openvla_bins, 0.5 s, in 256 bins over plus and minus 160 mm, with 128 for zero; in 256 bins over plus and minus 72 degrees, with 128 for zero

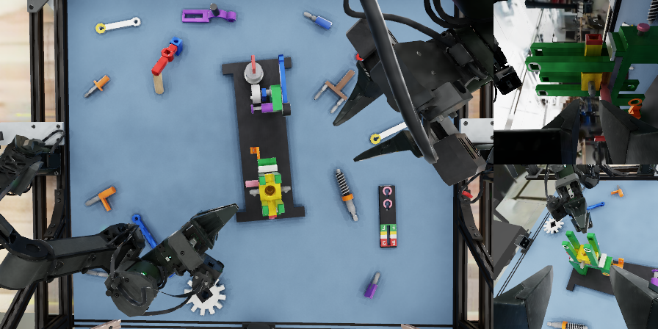R 125 -33 367, -59 50 64, -41 -86 30, 45. L -28 79 550, 80 -59 -4, 4 -2 100, 16. Camera 697, -3 2 -100

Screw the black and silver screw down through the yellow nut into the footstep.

126 137 138 133 131 124 147 129 127 127 128 129 128 48
